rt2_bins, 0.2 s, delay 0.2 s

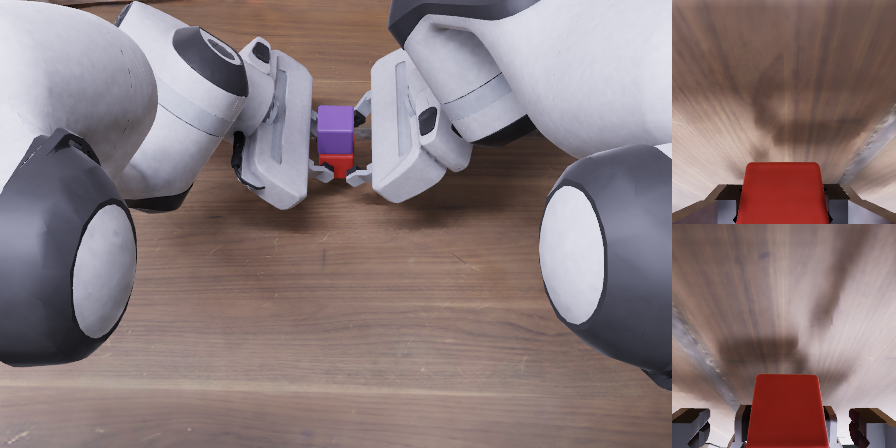R 693 -33 67, 0 74 -67, -100 1 2, 78. L 690 5 55, -3 -75 -66, 100 -2 -3, 41. Camera 85 -11 795, 56 0 -83, 0 -100 0

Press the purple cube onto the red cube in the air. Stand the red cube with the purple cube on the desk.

0 128 128 126 128 128 128 0 128 128 127 128 128 128 255
